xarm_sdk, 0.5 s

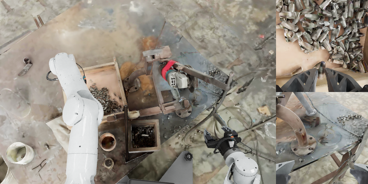R 350 -297 166, 77 25 -59, 28 -96 -4, 79. L 455 396 82, -27 -2 -96, -89 -37 26, 10. Camera 64 46 1267, 37 2 -93, 11 -99 2
right.set_servo_cartesian([350.1, -296.5, 166.2, -176.6, -53.9, 13.4])
right.set_gripper_position(850)
left.set_servo_cartesian([455.4, 395.8, 81.5, 165.0, 4.7, -69.0])
left.set_gripper_position(104)

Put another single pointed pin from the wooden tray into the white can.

left.set_servo_cartesian([432.1, 417.7, 116.3, 164.9, 5.0, -69.0])
left.set_gripper_position(17)
